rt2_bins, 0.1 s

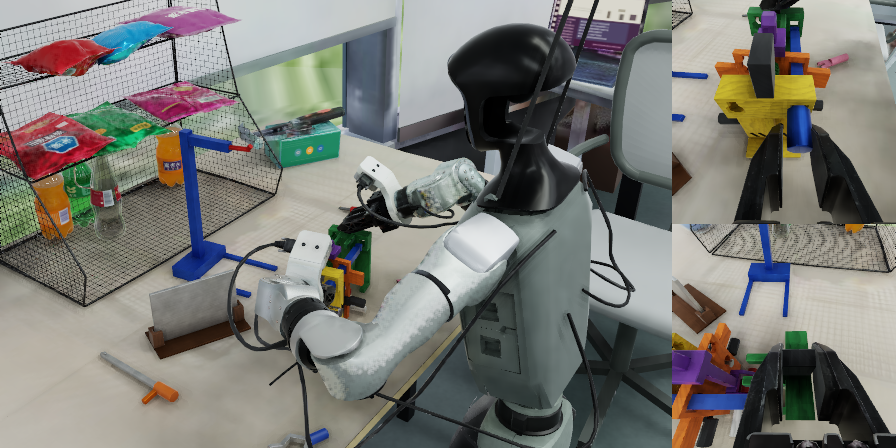R 305 -81 115, 85 17 -50, 19 -98 -1, 22. L 247 69 88, 16 -85 -50, -98 -20 2, 17. Camera -261 819 710, 48 -73 -49, -84 -55 0

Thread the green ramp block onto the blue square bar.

0 128 128 128 128 128 128 255 128 128 128 128 128 128 255
